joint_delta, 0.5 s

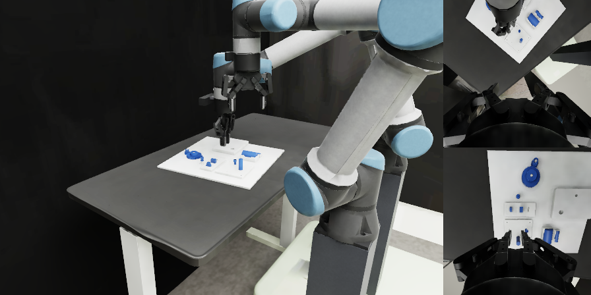R joints -153 -67 95 -118 -90 19, 481 146 123, -1 0 -100, 14 -99 0, 24. L joints -203 -116 117 -89 -90 19, 326 254 288, -4 1 -100, -67 -74 2, 85. Camera -154 1055 527, 54 -76 -37, -81 -58 0

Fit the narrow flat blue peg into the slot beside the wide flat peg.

R499480515503500499499
